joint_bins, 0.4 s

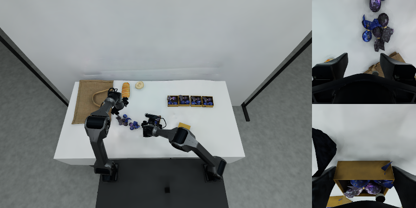R joints 56 141 -93 -41 48 103, 321 50 24, 49 -13 -86, 25 97 -1, 85. L joints -6 117 -79 5 50 -60, 406 274 116, 13 4 -99, -77 64 -8, 66. Camera -116 29 1141, 48 0 -88, 0 -100 0

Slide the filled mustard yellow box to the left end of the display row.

118 130 126 125 120 115 211 128 128 128 128 128 128 172
